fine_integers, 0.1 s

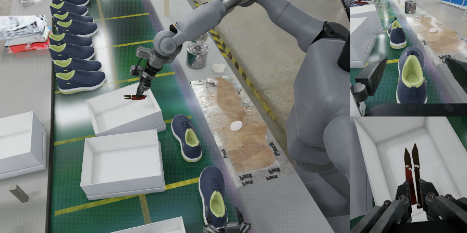R 703 -118 161, 43 16 -89, 34 -94 -1, 16. L 282 324 152, 22 -93 -28, -97 -23 0, 88. Camera 367 700 1039, 13 -63 -76, -98 -20 0
70346,-11835,16133,-29252,-5081,-7120,1646,28210,32354,15151,16089,-12655,12089,8770

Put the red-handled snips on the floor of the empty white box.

74172,-9894,16552,-29650,-3849,-7522,0,28208,32347,15153,16095,-12661,12089,8820
